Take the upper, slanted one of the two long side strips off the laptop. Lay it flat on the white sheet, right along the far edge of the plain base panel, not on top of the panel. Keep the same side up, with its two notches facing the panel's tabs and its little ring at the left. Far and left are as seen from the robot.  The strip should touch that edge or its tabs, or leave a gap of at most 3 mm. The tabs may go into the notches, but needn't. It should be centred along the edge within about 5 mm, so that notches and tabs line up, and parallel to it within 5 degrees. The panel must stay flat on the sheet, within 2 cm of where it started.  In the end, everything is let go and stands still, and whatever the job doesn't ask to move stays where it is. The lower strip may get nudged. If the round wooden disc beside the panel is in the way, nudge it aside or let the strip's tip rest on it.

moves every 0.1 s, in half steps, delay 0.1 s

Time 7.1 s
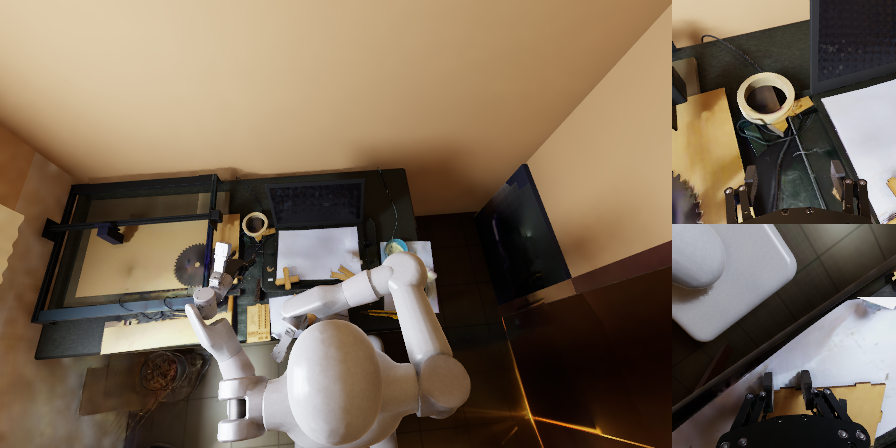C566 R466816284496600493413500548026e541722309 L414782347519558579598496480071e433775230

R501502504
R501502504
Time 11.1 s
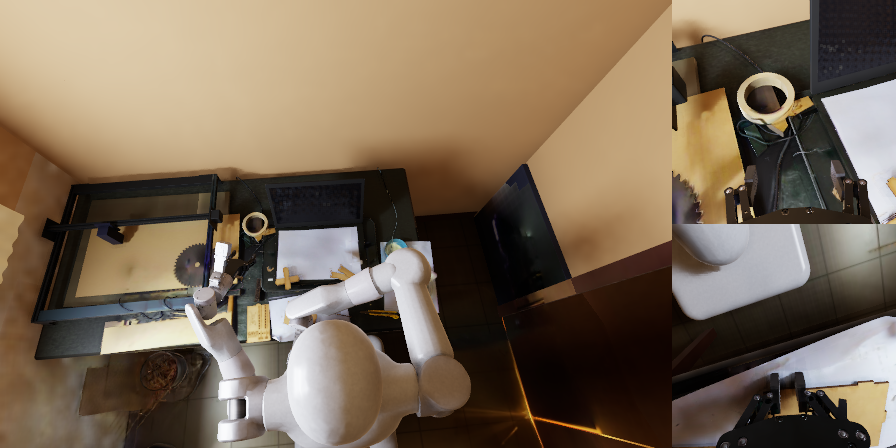C566 R471817284499600491402500519015e542718310 L414782347519558579598496480071e433775230

hold
hold
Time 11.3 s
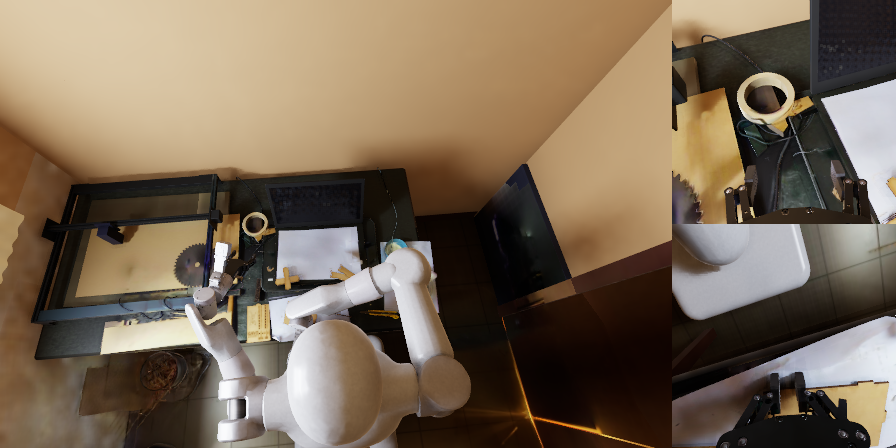C566 R471817284499600491402500519015e542718310 L414782347519558579598496480071e433775230

hold
hold
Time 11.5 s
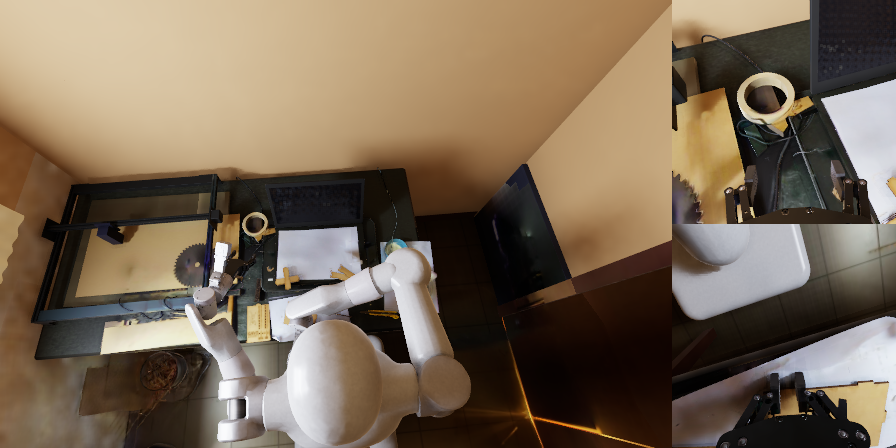C566 R471817283499600491402500518015e542718310 L414782347519558579598496480071e433775230

hold
hold
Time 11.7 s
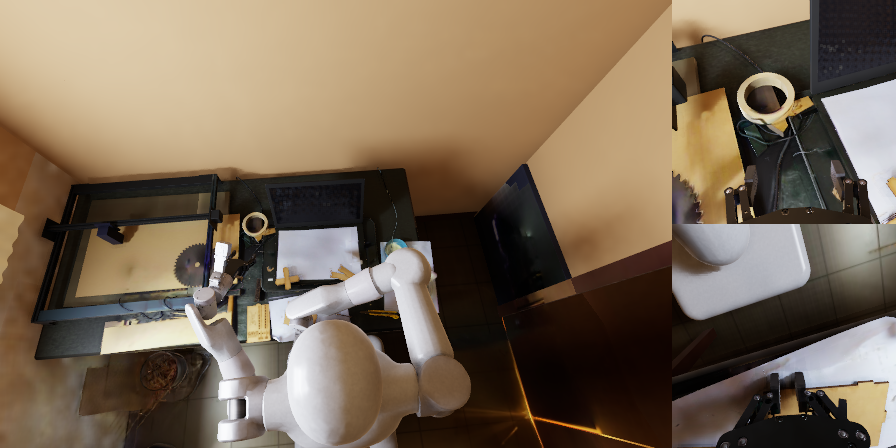C566 R471817283499600491402500518015e542718310 L414782347519558579598496480071e433775230

hold
R500500500500500500514
R500500500500500500510
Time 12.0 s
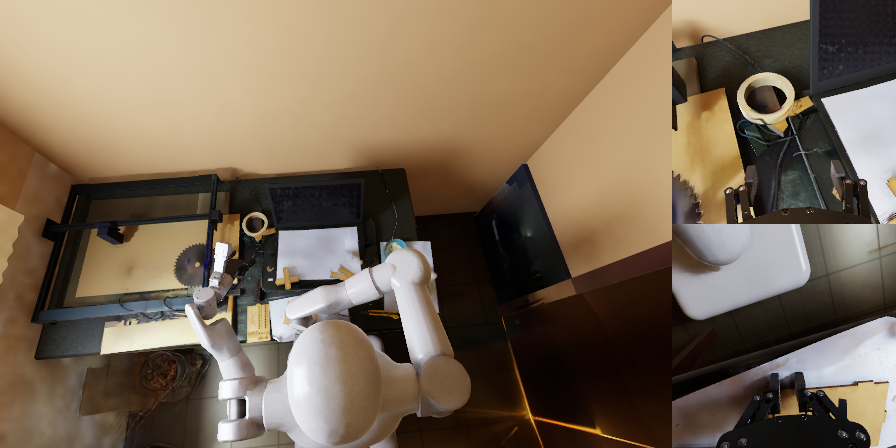C566 R471817283499600491402500518016e542718310 L414782347519558579598496480071e433775230

R498494498500500500507
R499488496
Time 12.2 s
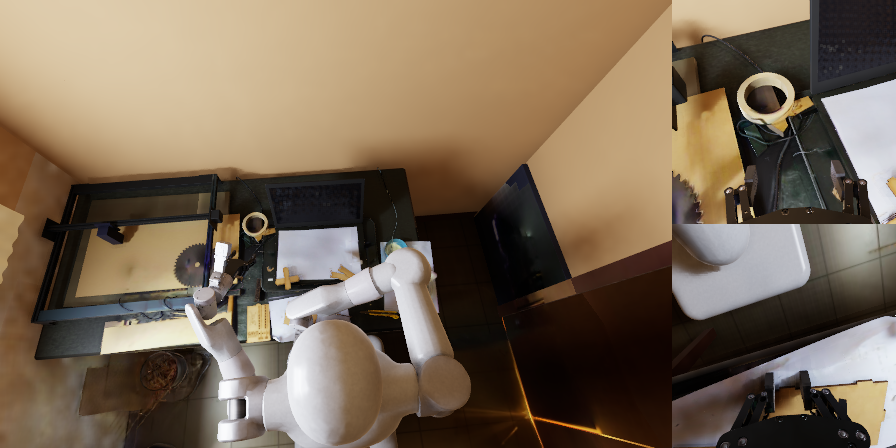C566 R471817283499600491402500518024e542718310 L414782347519558579598496480071e433775230

R517448497500500500512
R535410500500500500512
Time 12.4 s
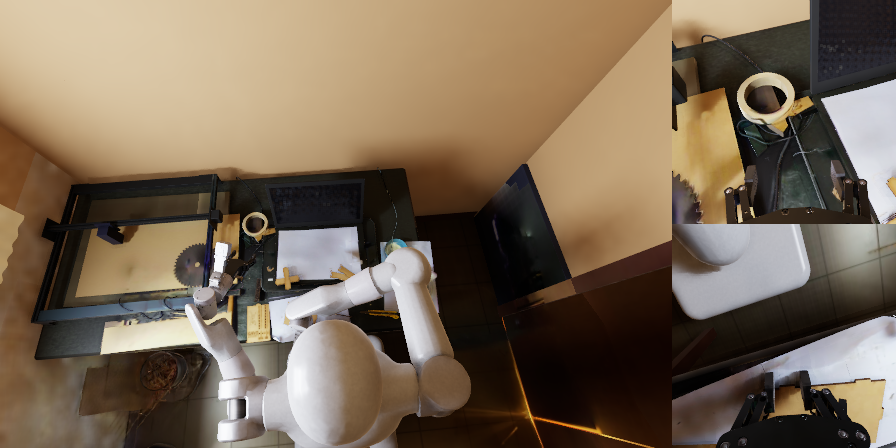C566 R472814282499600491402501518026e543716311 L414782347519558579598496480071e433775230

R534422514500516498509
R531450520500532498500
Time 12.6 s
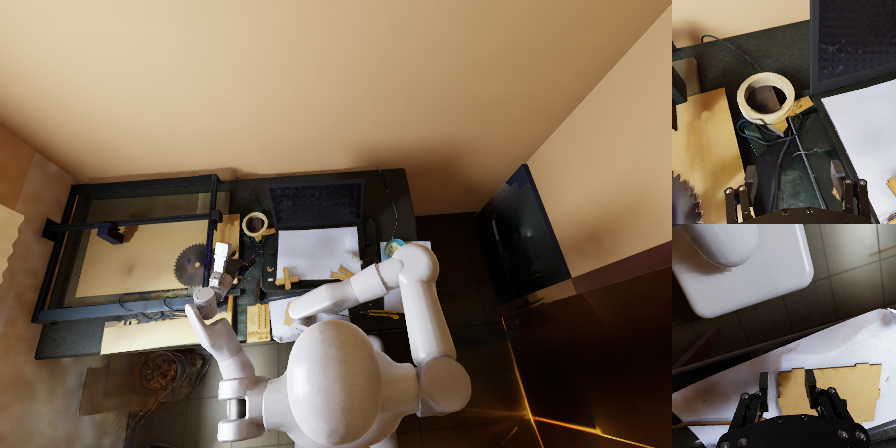C566 R475806282499600490402501520035e547712312 L414782347519558579598496480071e433775230

R529470519500538498500
R529474519501538496500e534476504
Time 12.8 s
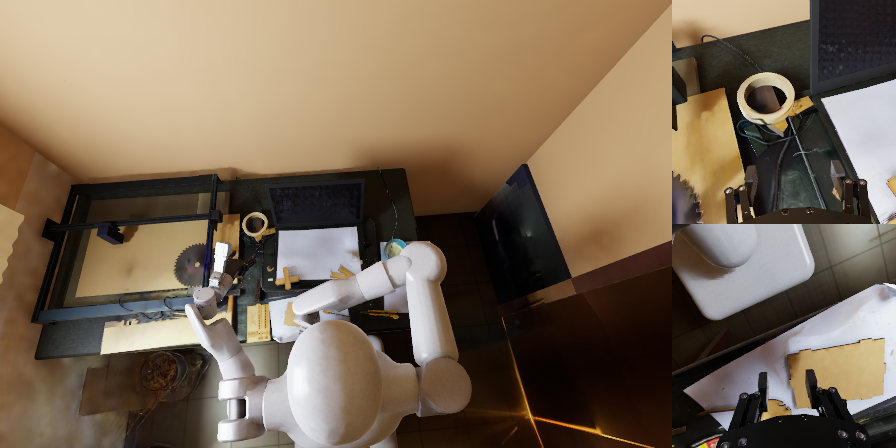C566 R479802284499600491405502532036e551710312 L414782347519558579598496480071e433775230

R528478523499538496500e532474502
R529480530501538496500
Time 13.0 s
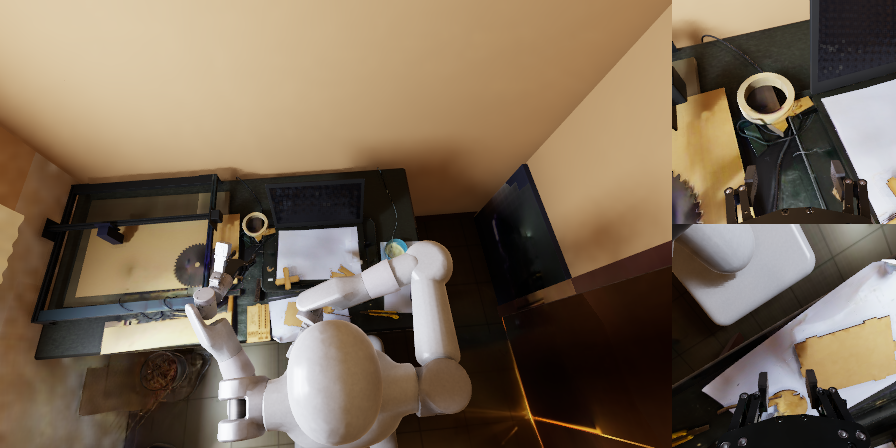C566 R481799285499599490411504545036e555708313 L414782347519558579598496480071e433775230

R529484531500538498500
R527484529500538498500
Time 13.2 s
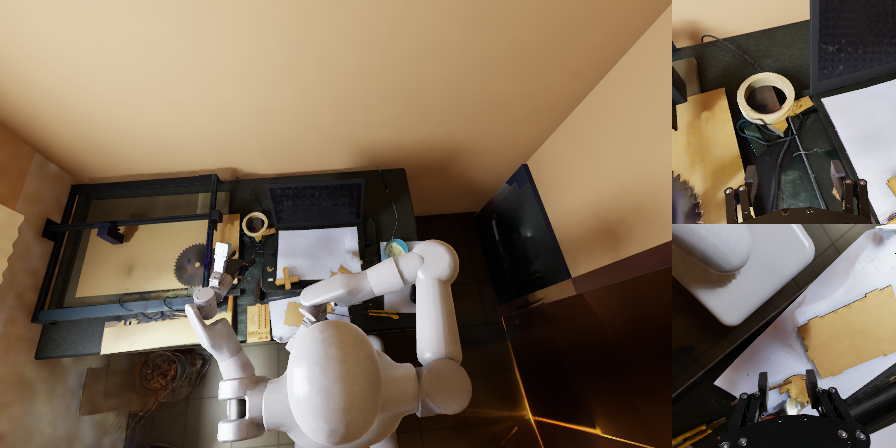C566 R485798288499600491418505556036e559707313 L414782347519558579598496480071e433775230

R529488530498540498500
R527492529498538498500e535494496
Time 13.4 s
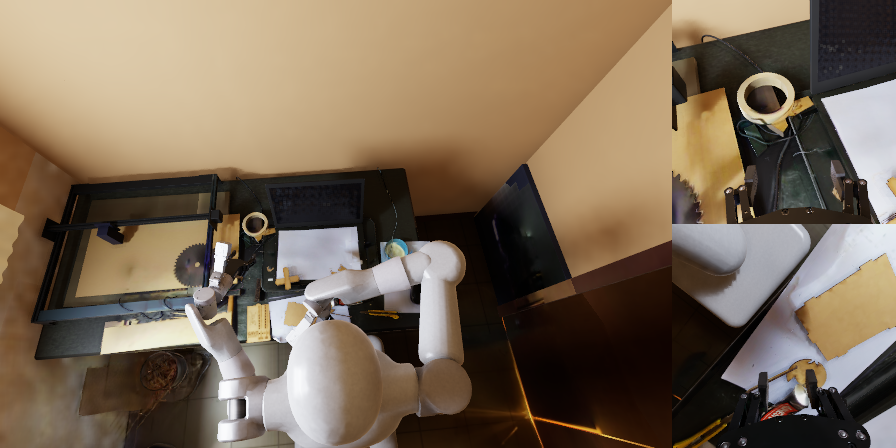C566 R487796291499600491426506567036e563707313 L414782347519558579598496480071e433775230

R527494531498540498500e533494496
R528494535501538496500
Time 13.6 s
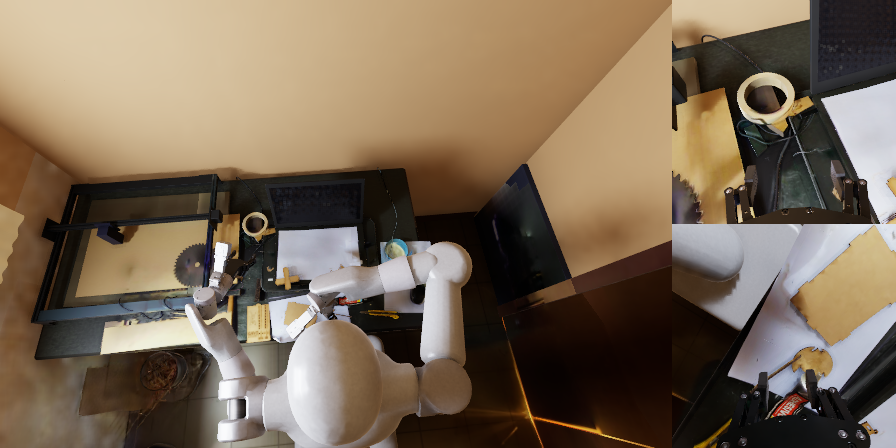C566 R490795294499599490437507577036e566707312 L414782347519558579598496480071e433775230

R526494535499538496500
R525496533499540496500
